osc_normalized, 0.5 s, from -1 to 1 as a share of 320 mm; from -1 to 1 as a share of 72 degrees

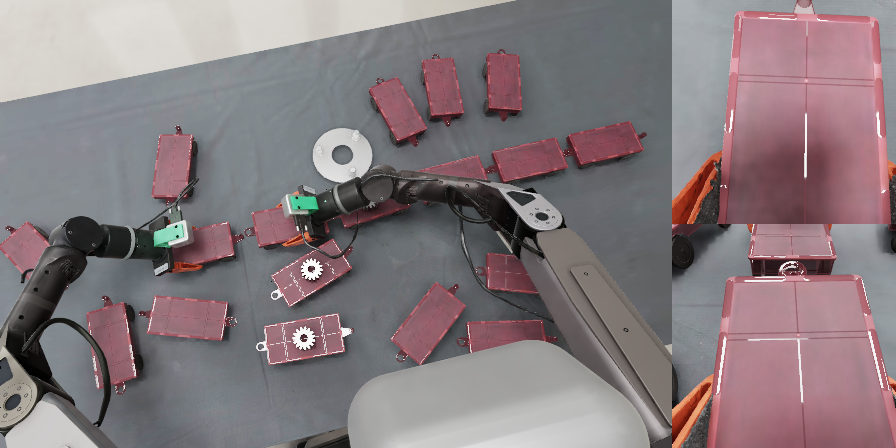R 494 114 48, 1 86 -51, 100 -3 -2, 75. L 500 318 34, -3 -58 -81, -100 2 3, 75. Camera 214 82 923, 28 -8 -96, -26 -97 0

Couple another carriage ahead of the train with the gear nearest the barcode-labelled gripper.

[-0.001, 0.003, -0.007, -0.024, 0.003, -0.001, -0.25, -0.001, -0.039, -0.002, 0.000, 0.000, 0.000, -0.23]
